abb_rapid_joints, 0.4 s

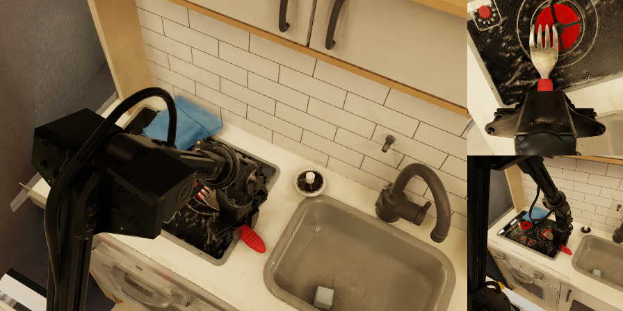R joints -2 27 28 3 34 -78, 303 -16 82, 2 0 -100, 96 -29 2, 21. Camera 29 -168 729, 48 29 -83, 51 -86 0
MoveAbsJ [-2.5,27.1,27.8,2.5,33.9,-77.8], vmax, fine, tool0;
g_MoveTo 20.9;

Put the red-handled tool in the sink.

MoveAbsJ [-4.2,21.2,26.6,2.2,41.2,-78.9], vmax, fine, tool0;
g_MoveTo 0.5;
